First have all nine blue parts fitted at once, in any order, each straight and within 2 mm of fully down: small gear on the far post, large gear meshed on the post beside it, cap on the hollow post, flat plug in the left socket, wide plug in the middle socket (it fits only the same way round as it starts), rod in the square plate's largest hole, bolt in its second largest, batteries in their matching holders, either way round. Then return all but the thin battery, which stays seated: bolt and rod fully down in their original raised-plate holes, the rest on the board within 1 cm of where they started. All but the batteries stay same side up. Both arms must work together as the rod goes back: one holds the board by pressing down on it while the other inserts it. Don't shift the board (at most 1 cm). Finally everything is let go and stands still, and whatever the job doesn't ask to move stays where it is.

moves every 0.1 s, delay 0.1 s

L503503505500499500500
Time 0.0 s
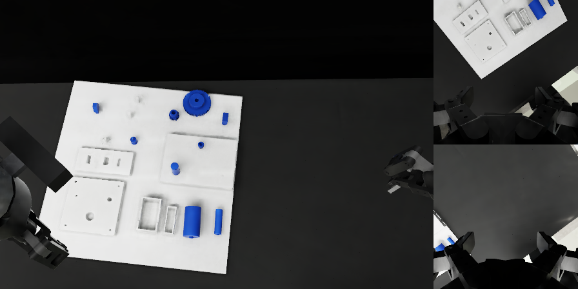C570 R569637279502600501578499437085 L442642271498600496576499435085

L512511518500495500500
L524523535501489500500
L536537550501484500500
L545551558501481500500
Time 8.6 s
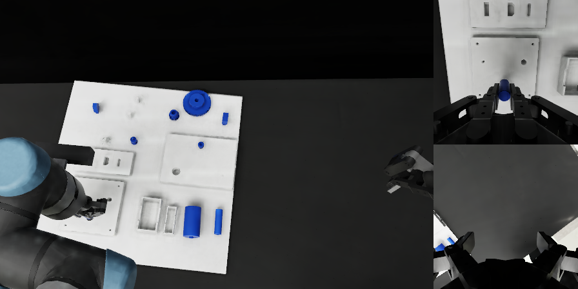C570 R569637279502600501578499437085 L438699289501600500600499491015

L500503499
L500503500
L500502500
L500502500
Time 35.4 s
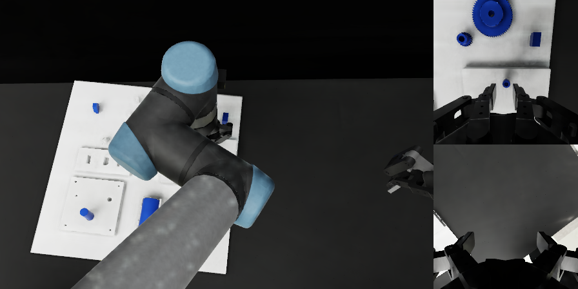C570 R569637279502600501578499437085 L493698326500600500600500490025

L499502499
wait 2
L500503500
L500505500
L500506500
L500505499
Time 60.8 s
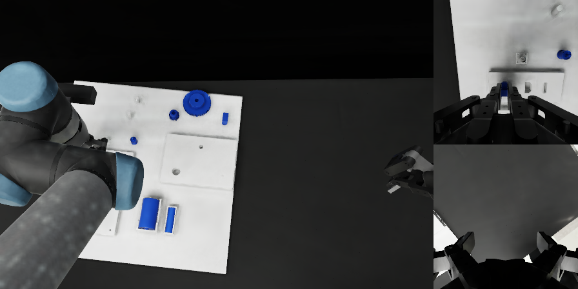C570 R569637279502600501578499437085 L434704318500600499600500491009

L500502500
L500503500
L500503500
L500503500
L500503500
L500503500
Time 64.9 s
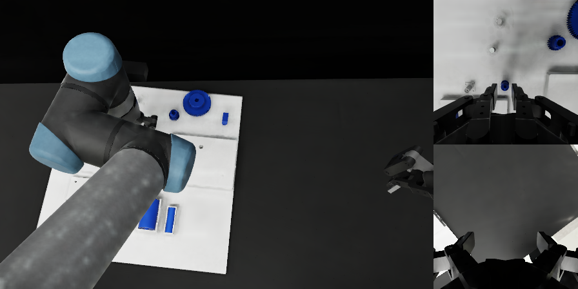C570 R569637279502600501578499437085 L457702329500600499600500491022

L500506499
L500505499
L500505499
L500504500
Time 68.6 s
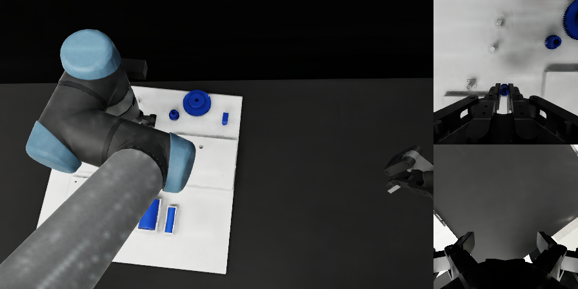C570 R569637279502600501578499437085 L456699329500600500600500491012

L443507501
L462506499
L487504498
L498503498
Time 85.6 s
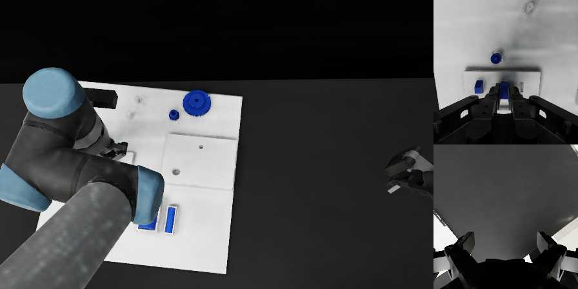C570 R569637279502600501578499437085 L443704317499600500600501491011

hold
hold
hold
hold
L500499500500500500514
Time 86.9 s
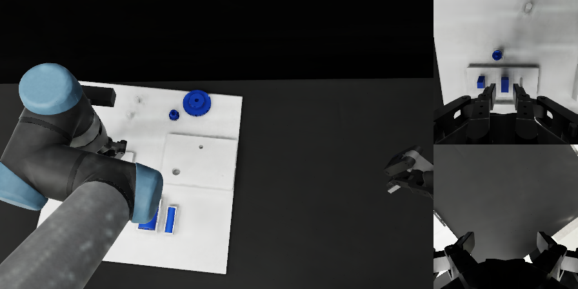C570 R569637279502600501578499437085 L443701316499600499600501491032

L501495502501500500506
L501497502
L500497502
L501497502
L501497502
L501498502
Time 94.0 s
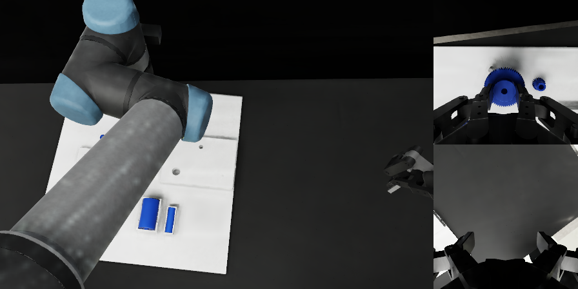C570 R569637279502600501578499437085 L461698346500600500600500490031

L473502491
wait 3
L500502499
L500503499
L500504499
L500504499
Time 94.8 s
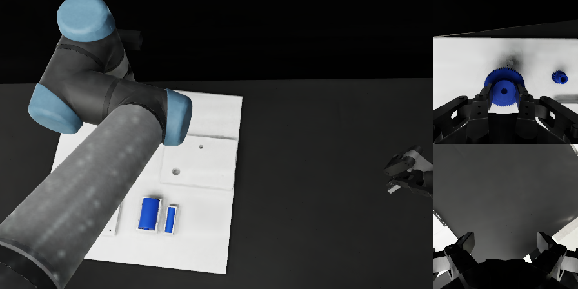C570 R569637279502600501578499437085 L453699344500600500600500491031

L500505498
L500506498
L500506498
L500506499
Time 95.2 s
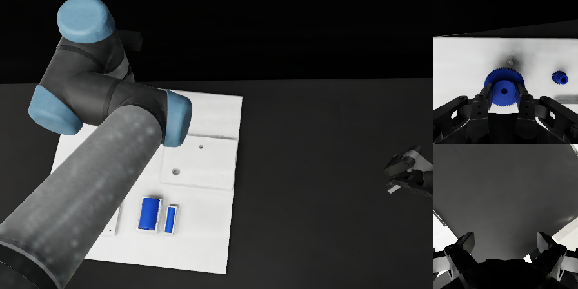C570 R569637279502600501578499437085 L453699344500600500600500491031

L500506499
L500507499
L500506499
L500506498
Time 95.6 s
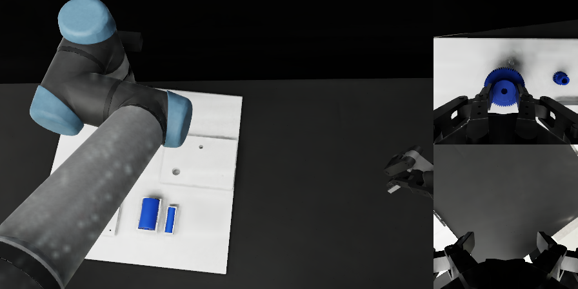C570 R569637279502600501578499437085 L453700344500600500600500491031

L499507498
L499506498
L500506499
L500506499
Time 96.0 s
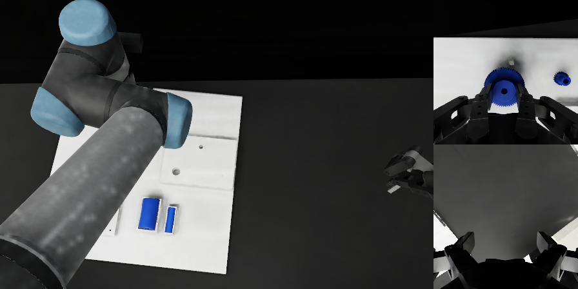C570 R569637279502600501578499437085 L453701344500600500600500490031

L500507499
L500500500
hold
hold
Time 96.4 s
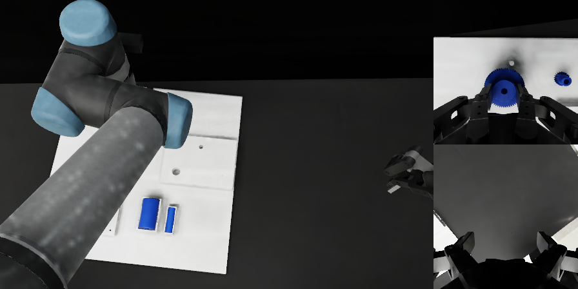C570 R569637279502600501578499437085 L453701344500600500600500491031

L500503500
L500503500
L500498500
L500494499
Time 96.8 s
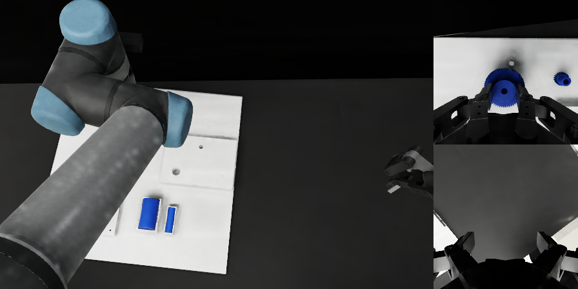C570 R569637279502600501578499437085 L453701344500600500600500491031

L500494500
L500497500
hold
hold
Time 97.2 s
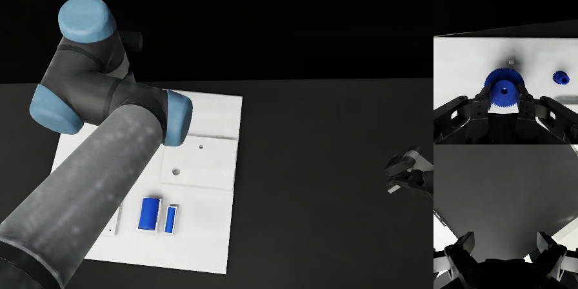C570 R569637279502600501578499437085 L453699344500600500600500491031

hold
hold
L500498500
L500498500
L500498499
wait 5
L500501500502500500490
L500502500503500500490
L500503500504500500490
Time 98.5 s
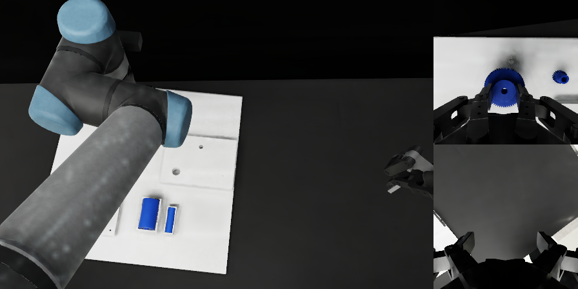C570 R569637279502600501578499437085 L453699344500600501600500491031

L500503500503500500490
L500503500
L500502500
L500502500
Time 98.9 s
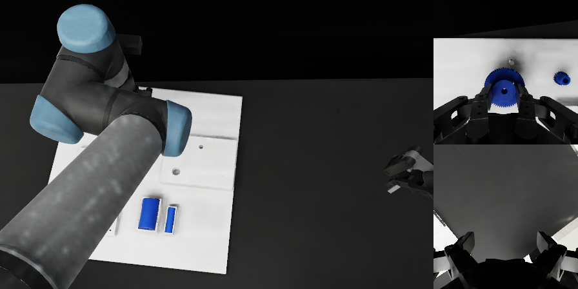C570 R569637279502600501578499437085 L453700344500600504600500490031

L500503499
L500503499
L500504499
L500503500
L500504500
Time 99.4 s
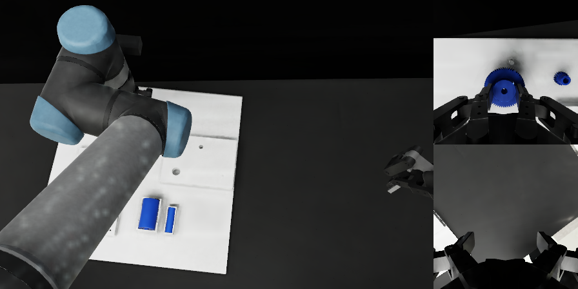C570 R569637279502600501578499437085 L453700344500600505600500490031

L500504500
L500504500
L500503499
L500503499
L500502500
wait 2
L500501500
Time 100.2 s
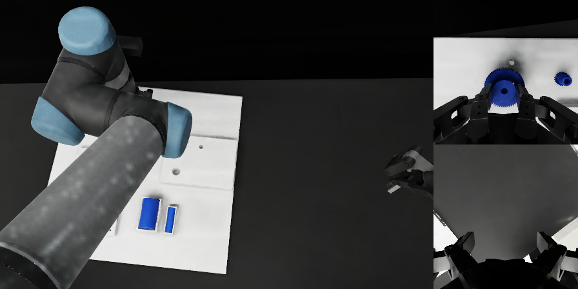C570 R569637279502600501578499437085 L453701344500600504600500490031

L500502500
L500502500
L500502500
L500503499
L500503499
L500503500
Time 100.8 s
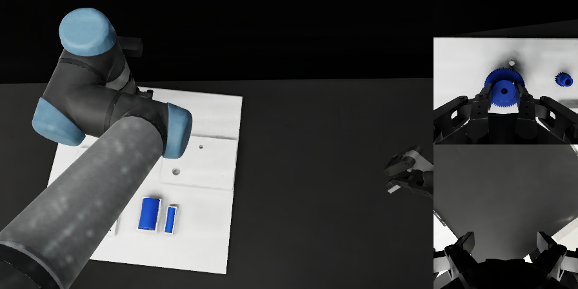C570 R569637279502600501578499437085 L453702344500600504600500490031

L500503500
L500503500
L500503500
L500503500
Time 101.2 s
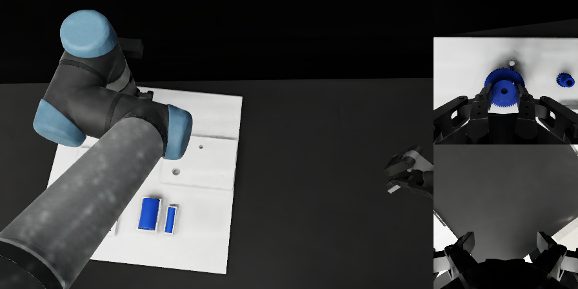C570 R569637279502600501578499437085 L453703344500600504600500491031

L500503500
L500503499
L500503499
L500503500
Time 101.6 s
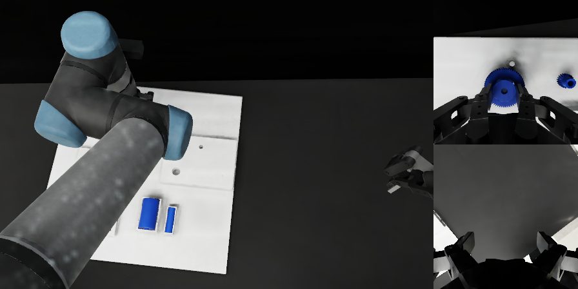C570 R569637279502600501578499437085 L453704344500600504600500491031

L500503500
L500503500
L500502500
hold
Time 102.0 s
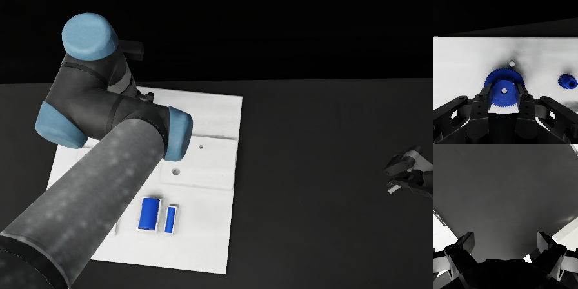C570 R569637279502600501578499437085 L453705344500600504600500491031

hold
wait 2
L500501500500500500514
L500500500500500500513
L500500500500500500513
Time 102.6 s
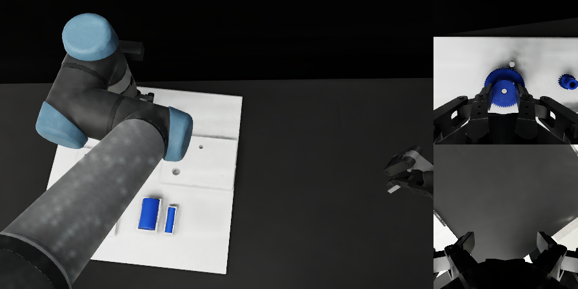C570 R569637279502600501578499437085 L453705344500600504600500491034

L500499499500500500508
L500490500
L500482500
L500480501500500499483
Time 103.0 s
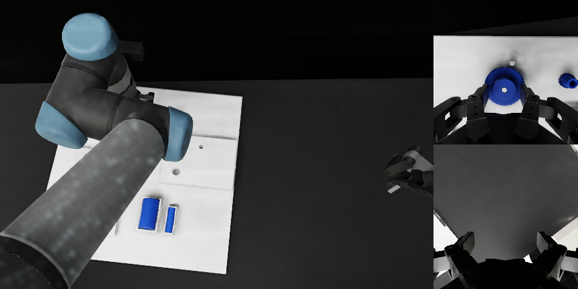C570 R569637279502600501578499437085 L453704343500600504600501491044

L500485501501500499483
L500491501501500500484
L499494501
L500496501
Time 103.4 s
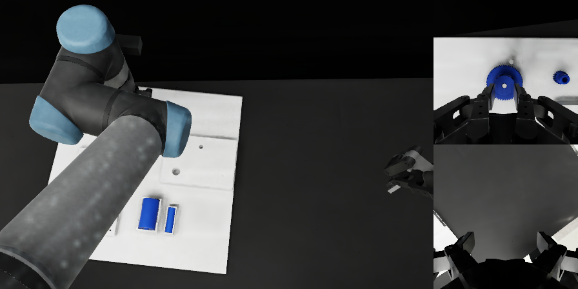C570 R569637279502600501578499437085 L453700343500600504600501490028

L500496501
L500496501
L500497501
hold
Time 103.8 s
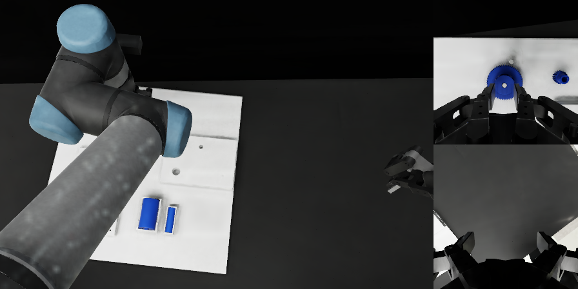C570 R569637279502600501578499437085 L453699343500600504600501490028

L525501503499500499500
L571505503496500500500
L590508501495500500500
L559506499496500501500
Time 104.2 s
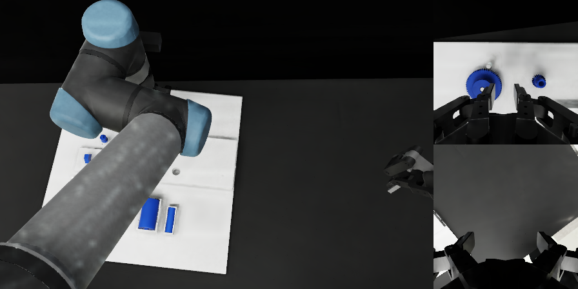C570 R569637279502600501578499437085 L473700345500600501600500490028

L518504499
L500503499
L500503499
L500503499
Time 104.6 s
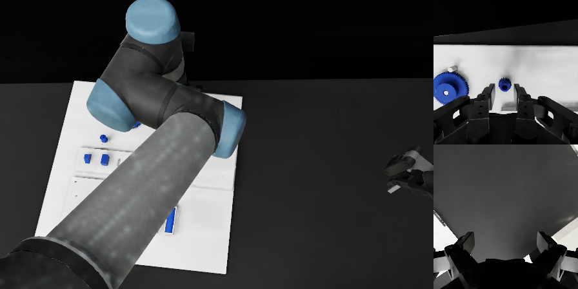C570 R569637279502600501578499437085 L477700344500600500600500491028

L500502500
hold
hold
hold
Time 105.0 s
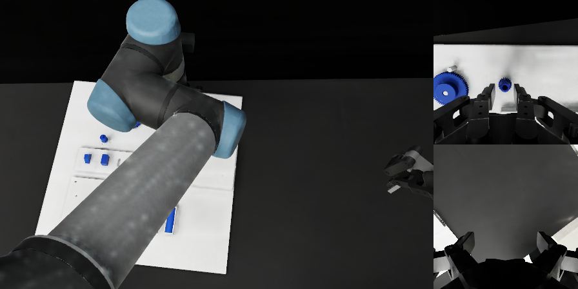C570 R569637279502600501578499437085 L477701344500600500600500491028

hold
L500502500
L500504500
L501504500
L500504499
L500503499
L500504499
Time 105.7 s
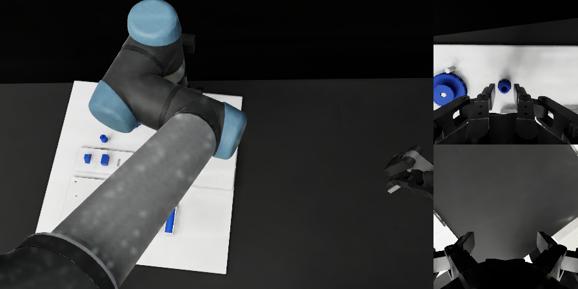C570 R569637279502600501578499437085 L477702345500600500600500491028

L500504500
L500504500
L500503500
L499503500
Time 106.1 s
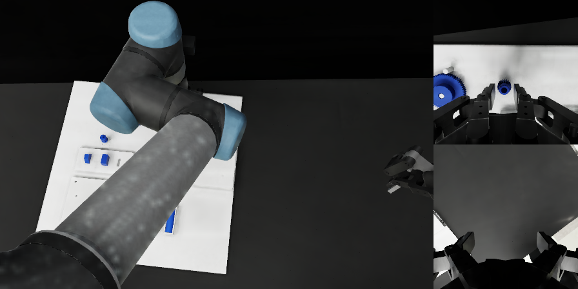C570 R569637279502600501578499437085 L477703345500600500600500491028

L499503499
L499504499
L499504499
L500504500
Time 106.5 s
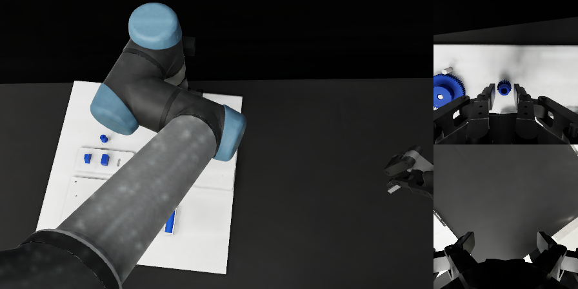C570 R569637279502600501578499437085 L477704345500600500600500490028

L500502500
L499501499
hold
L500499500500500500472
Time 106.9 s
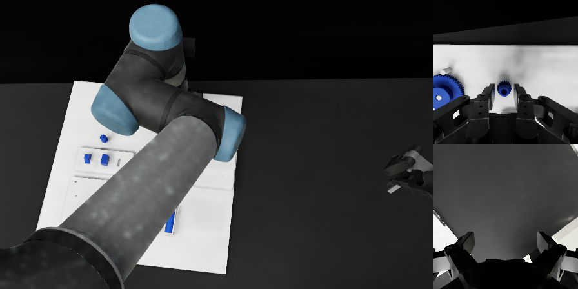C570 R569637279502600501578499437085 L477705344500600499600500490028

L500498501501500500472
L500498500501500500473
L500499500500500500486
L500499500500500500486
